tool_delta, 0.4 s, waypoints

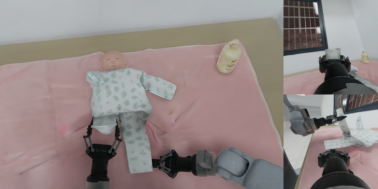R 11 965 263, -91 40 14, 15 0 99, 0. L -117 801 358, 8 -24 97, 99 15 -4, 73. Camera 1002, 0 87 49, 100 0 0

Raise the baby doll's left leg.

R585521479500511499500 L500500500500500500461
